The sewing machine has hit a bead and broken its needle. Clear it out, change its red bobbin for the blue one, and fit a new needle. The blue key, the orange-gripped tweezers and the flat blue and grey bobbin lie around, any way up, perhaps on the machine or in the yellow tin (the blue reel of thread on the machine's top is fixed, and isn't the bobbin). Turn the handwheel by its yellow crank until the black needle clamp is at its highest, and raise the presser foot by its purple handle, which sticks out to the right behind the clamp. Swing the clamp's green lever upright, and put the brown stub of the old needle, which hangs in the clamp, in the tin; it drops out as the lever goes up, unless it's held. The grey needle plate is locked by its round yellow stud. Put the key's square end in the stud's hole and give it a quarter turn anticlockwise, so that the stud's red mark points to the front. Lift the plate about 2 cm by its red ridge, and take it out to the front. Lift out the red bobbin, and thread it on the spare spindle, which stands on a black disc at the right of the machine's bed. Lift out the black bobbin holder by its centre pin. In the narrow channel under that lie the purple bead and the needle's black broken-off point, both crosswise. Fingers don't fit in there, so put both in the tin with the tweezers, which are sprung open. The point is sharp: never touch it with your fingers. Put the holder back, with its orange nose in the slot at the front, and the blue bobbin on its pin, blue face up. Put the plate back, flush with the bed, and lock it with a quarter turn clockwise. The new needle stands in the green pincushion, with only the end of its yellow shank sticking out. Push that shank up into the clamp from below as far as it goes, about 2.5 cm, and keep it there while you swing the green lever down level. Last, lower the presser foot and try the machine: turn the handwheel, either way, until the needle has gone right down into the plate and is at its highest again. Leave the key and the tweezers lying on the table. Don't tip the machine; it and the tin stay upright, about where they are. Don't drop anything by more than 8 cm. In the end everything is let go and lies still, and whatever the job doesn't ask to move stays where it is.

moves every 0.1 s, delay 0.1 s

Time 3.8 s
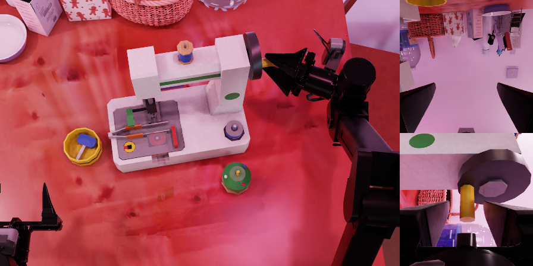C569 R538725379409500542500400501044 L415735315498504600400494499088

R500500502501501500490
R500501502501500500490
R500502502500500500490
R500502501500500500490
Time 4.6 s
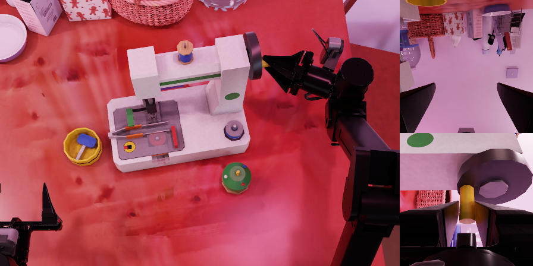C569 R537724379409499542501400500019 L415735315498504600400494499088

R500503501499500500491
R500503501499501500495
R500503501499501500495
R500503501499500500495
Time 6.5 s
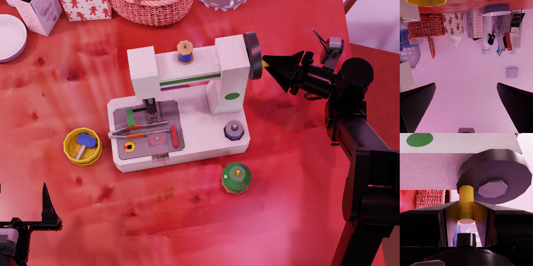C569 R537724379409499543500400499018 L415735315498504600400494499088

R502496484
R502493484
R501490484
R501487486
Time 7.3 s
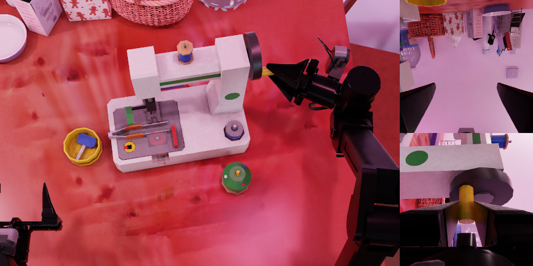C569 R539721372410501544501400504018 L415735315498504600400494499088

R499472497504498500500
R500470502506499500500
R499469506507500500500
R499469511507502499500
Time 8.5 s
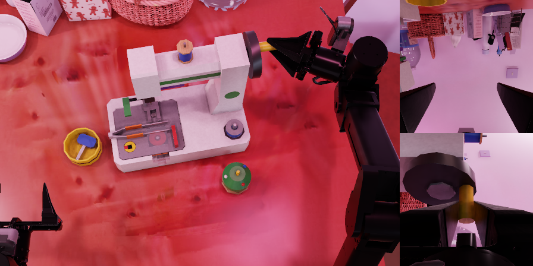C569 R537707379408499540501400500018 L415735315498504600400494499088

R500501505499503500500
R500501505
R500501505
R500501505
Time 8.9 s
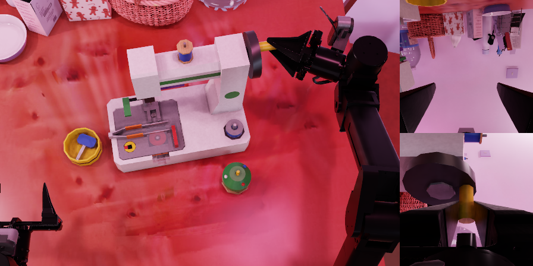C569 R537707379408500540501400500018 L415735315498504600400494499088

R500501505
R500501505
R500501504
R500501502
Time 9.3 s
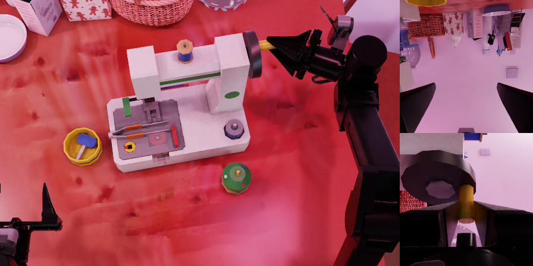C569 R537707380409500541500400500018 L415735315498504600400494499088

hold
hold
hold
hold
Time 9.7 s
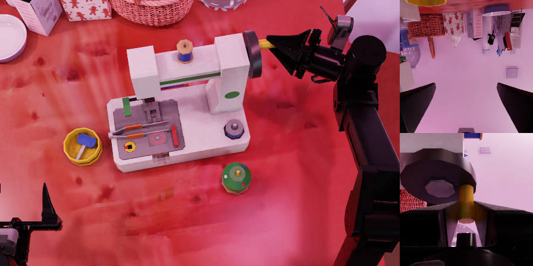C569 R537707381409500542500400500018 L415735315498504600400494499088

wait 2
R500501500499500500490 L506493506496507503487
R500500500 L512487512493513506487
R500500500500500500527 L525486520490523509482
R500500500500500500527 L532492526488530512488
R500497498501498500519 L536501529486533513484
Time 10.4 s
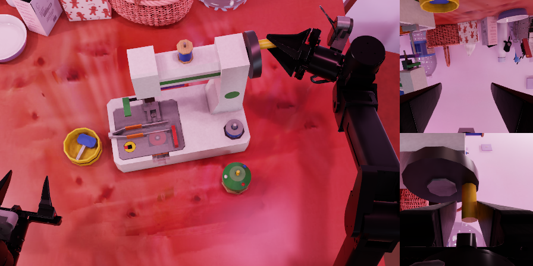C569 R537709381410501544501400503034 L421733321517520597402489519068

R498491495504496500500 L537504529487533514490
R509490489504496500500 L538510529486533514486
R520490484505496499500 L539514528485533514490
R523491477507497497493 L540519527484532513491
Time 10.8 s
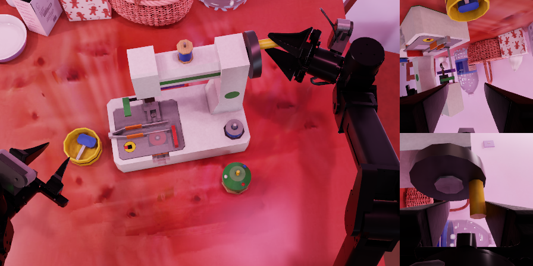C569 R539710381411501545501400506044 L434735334548543576421483559049

R521494474509499494493 L539521526484532513495
R502504466516504484485 L538524524483532513500
R487514461521508475488 L538525522483532512500
R473516461527510470485 L534526515485528510500
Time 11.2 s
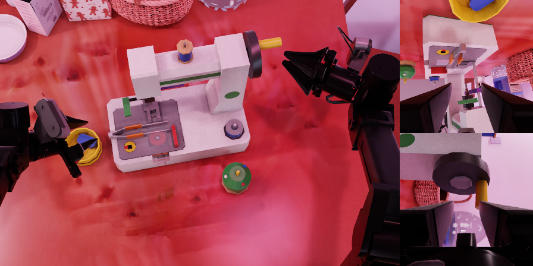C569 R545714372415508552489401498031 L448743347563566541454489588042

R468517465528512469491 L529525508487524508500
R465517473529513469488 L522520504491516505500
R463513479530513469491 L516518501494509503500
R461512487530514470491 L508511500496504502500
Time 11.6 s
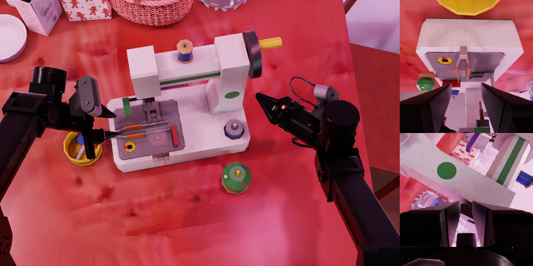C569 R532727358432524569449416478014 L459751352564575515479499598042

R459511493530515470495 L503505499498502501500
R458509501530515472500 L500502499
R457508506529515473500 L500503499
R456506512528515475500 L500503499
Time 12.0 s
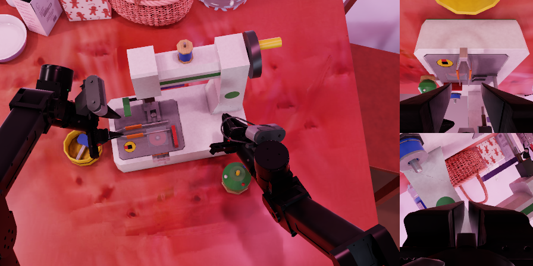C569 R515739354456524587417454470006 L460752353563576512481500598042

R455504516527514476500 L500503499
R460499520524512480500 L500503499
R465497521520509484500 L500503499
R475493520514505491500 L500502499
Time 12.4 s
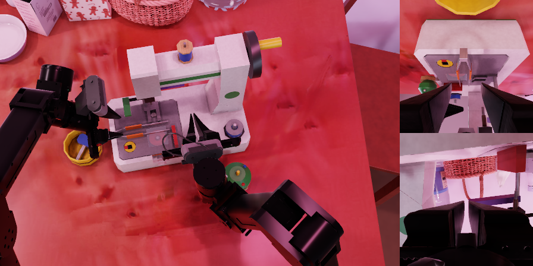C569 R499748359478509597403492479006 L460753353563577512481500598042

R481493517509501496500
R488489511506499500500
R492489504504497502500
R494489501503497503500
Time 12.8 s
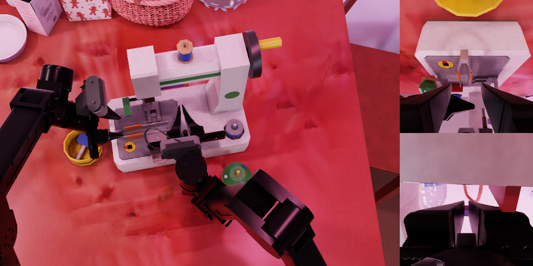C569 R494749365484503599401503484006 L460753352563577511482501598042

R494489501503497503500
R494489501503497503500
R494490501503496503500
R494490501503496503500
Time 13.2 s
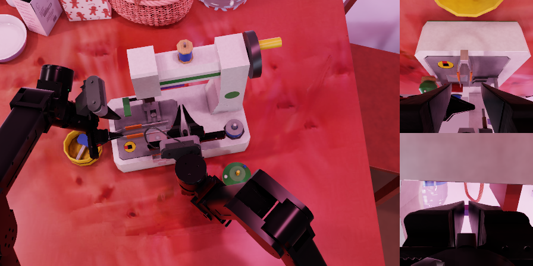C569 R494749365485503599401503485006 L460753352563577511482501598042

R493490501503496504500
R494489501503496504500
R494489501503496504500
R493489501503496504500
R494489501503496504500
R494489501503496504500
R493489501503496504500
R494489501503496504500
R493489501503496504500
R493489501503496504500
R493489501503496504500
R493489501503496504500
R493489501503496504500
R495491501502497503500
R498494501
R499496501
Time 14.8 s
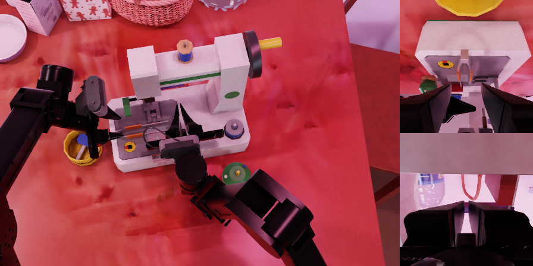C569 R493748365482501598402501482006 L460753352563577511482501598042

R499496500
R499496500
R499497500
R499497500
R499497500
R499497500
R497496512
R494496523502499501500
R493499527
R495501526
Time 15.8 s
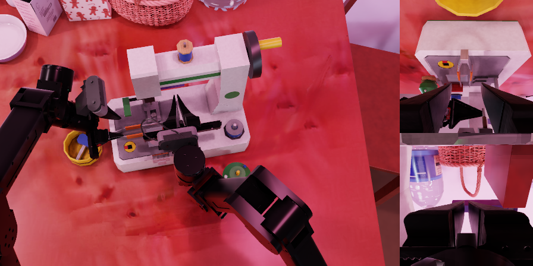C569 R491745370482498598402499482006 L460753352563577511482501598042

R495494516
R498489507
R498485501
R499479501
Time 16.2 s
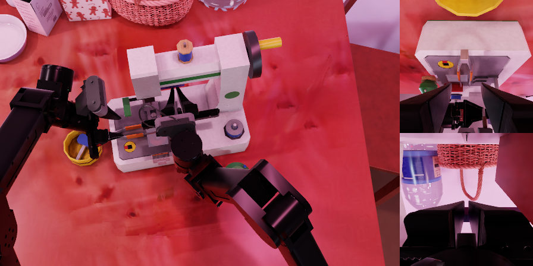C569 R490744376482501598402501482006 L460753352563577511482501598042

R499472501503499502500
R499468501504499503500
R499467501504499503500
R499468501504499502500
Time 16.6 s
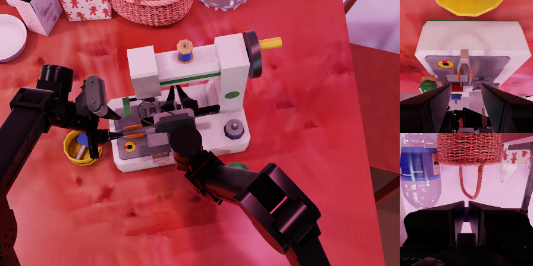C569 R490740376481503598402502481006 L460753352563577511482501598042

R499475502504499502500
R499480502504500503500
R499488500505500504500
R499496497505500504500
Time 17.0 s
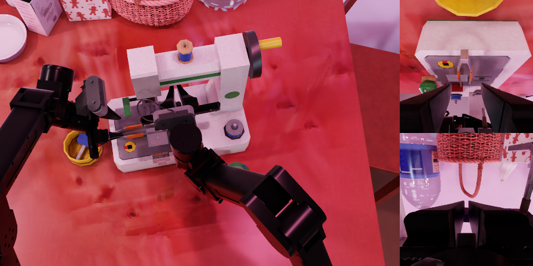C569 R490738375481504598402503481006 L460753352563577511482501598042

R499501496505500504500
R499508495503500502500
R500507497
R501504499
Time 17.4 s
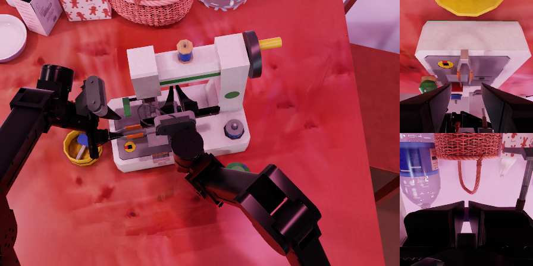C569 R490739374481500598402500481006 L460753352563577511482501598042

hold
hold
hold
hold
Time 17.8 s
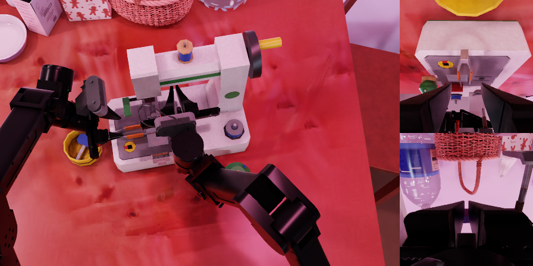C569 R490739374481499598402500481006 L460753352563577511482501598042

R503504486 L506507500
R505506472 L511514499
R502501464498494499506 L513517500
R500495464497487499506 L511516502
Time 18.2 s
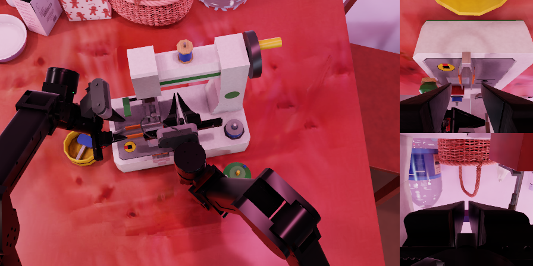C569 R491742367480502598402502480006 L463756352564576510483501598042

R492494476494475498514 L509513503501500501500
R483497486491466496511 L508512503
R478499496489463495508 L504507502
R475502500489464494500 L500504501
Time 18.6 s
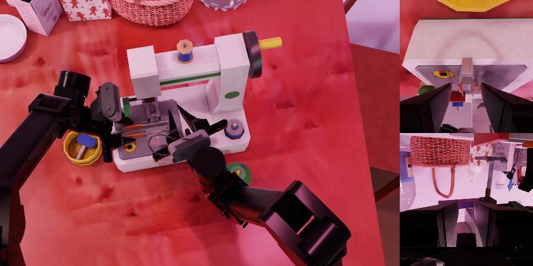C569 R489740359451510587413503451021 L466760352564576510484501599042

R475504502492472495500 L499502501500499501495
R479505504495481497500 L499502501500499502495
R488505502497491498500 L499501501500499501495
R496503499498496499500 L498501501500499501495
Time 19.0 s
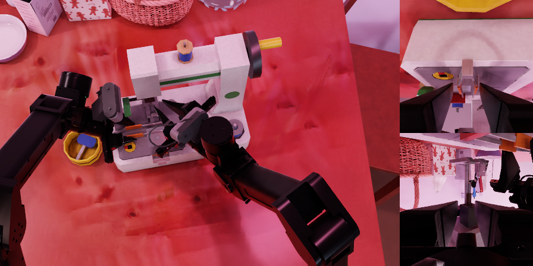C569 R482741361428520567432501427023 L467761352564576510484501599037

L499501501500499501495
R499498499 L499502501500499501495
R499498500 L499502501500499501495
R499498500 L499501501500499501495
